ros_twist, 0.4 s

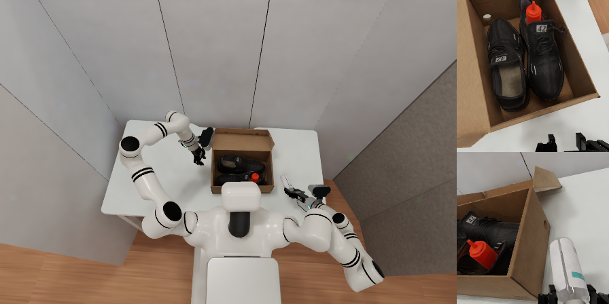R 274 -268 112, 61 43 -67, 22 -90 -37, 41. L 362 177 222, -4 -24 -97, -98 20 -1, 31. Camera -172 40 1329, 47 1 -88, 5 -100 2

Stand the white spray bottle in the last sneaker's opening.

right_twist: {linear: {x: 0.059, y: 0.014, z: 0.069}, angular: {x: 0.37, y: 0.34, z: -0.30}}
right_gripper: {position: 0.000}
left_twist: {linear: {x: -0.043, y: 0.112, z: 0.024}, angular: {x: -0.01, y: 0.00, z: 0.00}}
left_gripper: {position: 0.031}
